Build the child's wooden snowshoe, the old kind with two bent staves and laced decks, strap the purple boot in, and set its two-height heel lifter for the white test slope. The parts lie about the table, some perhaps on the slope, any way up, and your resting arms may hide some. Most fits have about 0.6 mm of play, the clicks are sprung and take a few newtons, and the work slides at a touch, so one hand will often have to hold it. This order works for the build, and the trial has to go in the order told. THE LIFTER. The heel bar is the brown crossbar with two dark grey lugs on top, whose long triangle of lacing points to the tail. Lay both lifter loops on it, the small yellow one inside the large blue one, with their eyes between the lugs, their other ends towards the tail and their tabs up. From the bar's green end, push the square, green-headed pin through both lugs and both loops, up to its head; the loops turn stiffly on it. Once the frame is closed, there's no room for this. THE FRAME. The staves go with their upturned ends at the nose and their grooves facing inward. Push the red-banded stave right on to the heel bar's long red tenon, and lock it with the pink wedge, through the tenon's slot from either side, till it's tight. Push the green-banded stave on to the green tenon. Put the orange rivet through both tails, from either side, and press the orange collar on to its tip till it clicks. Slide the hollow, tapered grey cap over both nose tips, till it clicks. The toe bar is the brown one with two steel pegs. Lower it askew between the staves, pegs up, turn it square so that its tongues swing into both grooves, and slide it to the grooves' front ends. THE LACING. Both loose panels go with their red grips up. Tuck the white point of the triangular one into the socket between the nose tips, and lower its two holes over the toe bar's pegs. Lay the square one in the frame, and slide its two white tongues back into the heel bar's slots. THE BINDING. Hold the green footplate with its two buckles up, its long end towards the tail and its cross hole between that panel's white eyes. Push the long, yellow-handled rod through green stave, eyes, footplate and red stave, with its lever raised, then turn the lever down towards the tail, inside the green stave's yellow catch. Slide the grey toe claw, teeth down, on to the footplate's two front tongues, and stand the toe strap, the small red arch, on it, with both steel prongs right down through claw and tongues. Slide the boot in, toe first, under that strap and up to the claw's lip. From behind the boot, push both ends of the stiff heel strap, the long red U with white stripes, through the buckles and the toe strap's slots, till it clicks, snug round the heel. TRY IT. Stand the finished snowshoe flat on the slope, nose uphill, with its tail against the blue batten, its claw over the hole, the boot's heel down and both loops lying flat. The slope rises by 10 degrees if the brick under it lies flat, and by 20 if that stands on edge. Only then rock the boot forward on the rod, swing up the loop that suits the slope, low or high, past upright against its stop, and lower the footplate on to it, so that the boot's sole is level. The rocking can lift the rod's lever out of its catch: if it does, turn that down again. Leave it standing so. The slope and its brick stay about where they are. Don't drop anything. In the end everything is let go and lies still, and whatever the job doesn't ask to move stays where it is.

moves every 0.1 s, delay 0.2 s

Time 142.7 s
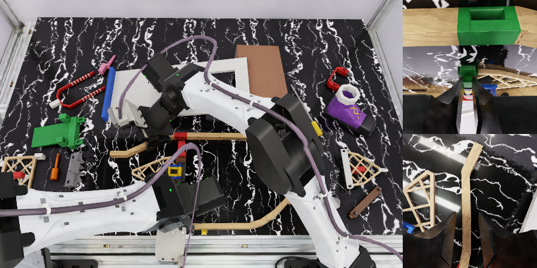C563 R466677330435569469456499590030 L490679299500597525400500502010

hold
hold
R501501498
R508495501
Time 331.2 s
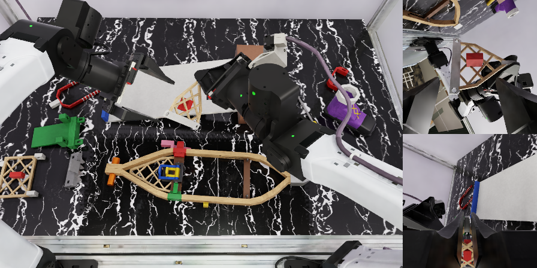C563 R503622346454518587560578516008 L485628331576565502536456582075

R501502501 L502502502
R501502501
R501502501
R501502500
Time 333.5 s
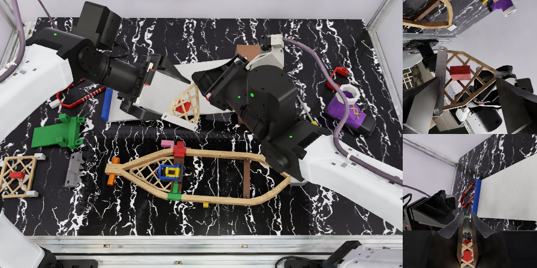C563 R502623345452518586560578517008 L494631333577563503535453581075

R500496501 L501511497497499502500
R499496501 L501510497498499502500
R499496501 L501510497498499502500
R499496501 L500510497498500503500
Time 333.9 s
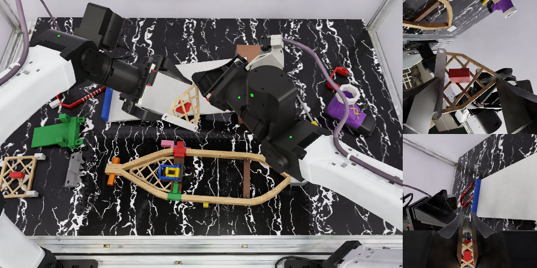C563 R502623345452519586560578516008 L494631333578563503535454582075

R499495501 L500508496498500503500
R499494501 L499507497
R499494501 L499507497
R499493501 L499506497
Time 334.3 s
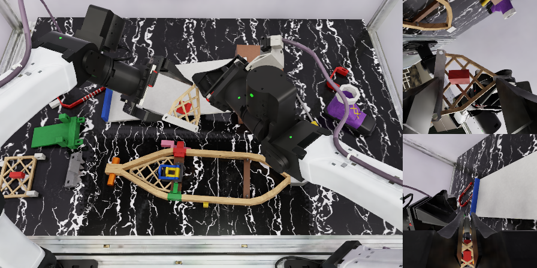C563 R502624345453520586561578516008 L494632333577563503534455582075

R499493501 L499506497
R499493501 L499505497
R499492501 L499505497
R499493501 L499504497
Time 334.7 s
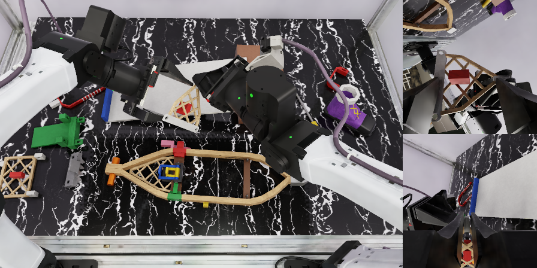C563 R502624345453520586561578515008 L494633333577564503535455582075

R499493501 L499504497
R499493501 L499503497499500501460
L499497502501500499460
R501508499496500497493 L497489509505499497460
R502508500496501497493 L497488509505499497464
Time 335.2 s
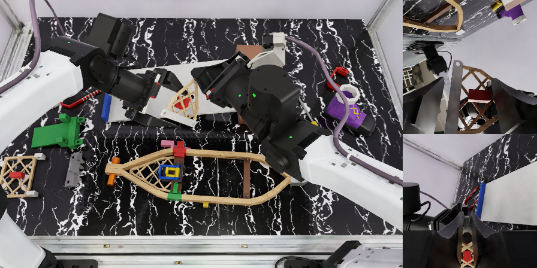C563 R501620346451514586557579520008 L495637330574567498538461584050

R502508500496501497493 L497488509505499497464
R502508499497501497493 L498488508505499497464
R502508500497501497493 L499488507505499497490
R502508500497501497493 L499489507505500497490
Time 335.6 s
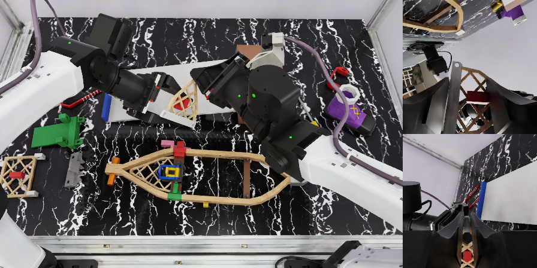C563 R501620346451514586557579520008 L495637330574567498538461584050

R502508500497501497493 L499489507505500497490
R502508500497501498493 L499489507505499497490
R502508500497501498493 L499490507504499497490
R503509500498501498493 L499491506504499498490
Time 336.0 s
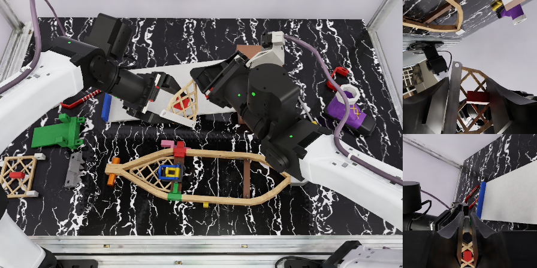C563 R501620346451515586558579519008 L495636330575567498538461584049

R502509500498501498493 L499491506504499498490
R502509499498501498493 L500491506504499498490
R502509499 L500492506504499498490
R502509500 L500492506504499498490
R502510500498501498493 L500492506503499498490
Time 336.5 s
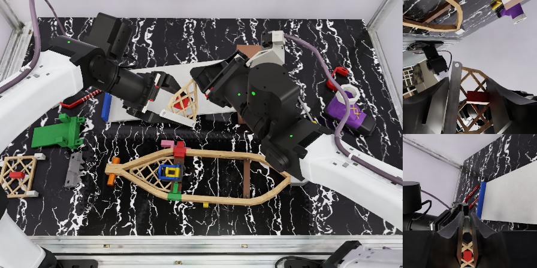C563 R501619346451515586558579519008 L495636330575566498538460584049

R501510499 L500493505503499498490
R501510499498500498493 L500493505503499498490
R502511499497500498493 L500494505502499498490
R502512500497500498493 L500495504
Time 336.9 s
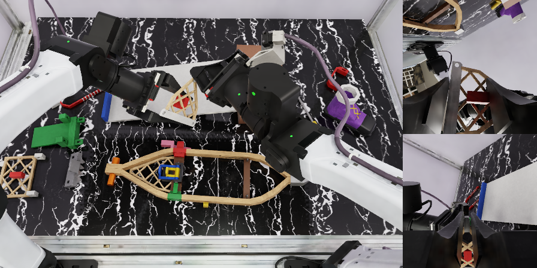C563 R501619346452514586558579520008 L495636330575566499538459583049

R501513499496500498493 L500496504
R501514499496500497493 L500496504
R501514499496500497493 L500497504
R501514499496500497493 L500497504501499499514
R501515499496500497493 L499498504501499499513
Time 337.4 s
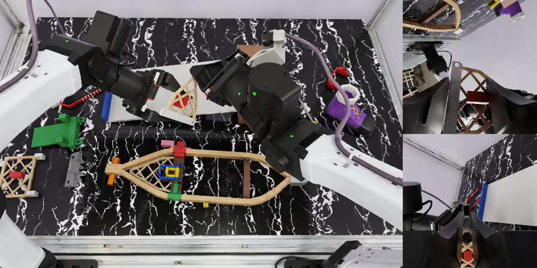C563 R501618346452513587557579520008 L495635331575566499538458583049

R502515499496500497493 L499498504501499499512
R497510497498497498493 L502504496497501500500
R495499498502497501493 L508517482489503503500
R495493500504497503493 L509528476485504505500
